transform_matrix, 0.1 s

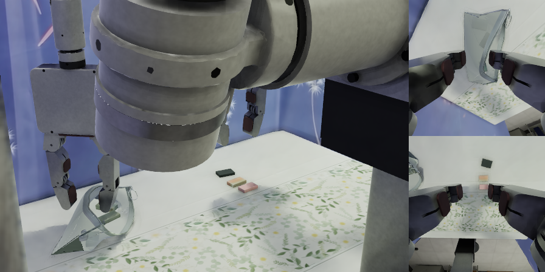R 518 -83 145, 4 0 -100, -1 -100 0, 75. L 570 254 57, -1 -1 -100, -74 -67 1, 71. Camera -342 628 582, 75 -55 -37, -59 -81 0
right matrix: 0.999 -0.012 0.039 0.518 -0.012 -1.000 0.002 -0.083 0.039 -0.002 -0.999 0.145; gripper: 0.075
left matrix: 0.672 -0.740 -0.010 0.570 -0.740 -0.672 -0.010 0.254 0.001 0.014 -1.000 0.057; gripper: 0.071

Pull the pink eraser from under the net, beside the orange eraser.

right matrix: 0.999 -0.013 0.038 0.518 -0.013 -1.000 0.002 -0.083 0.038 -0.003 -0.999 0.144
left matrix: 0.684 -0.729 -0.018 0.562 -0.730 -0.683 -0.026 0.246 0.007 0.031 -0.999 0.057
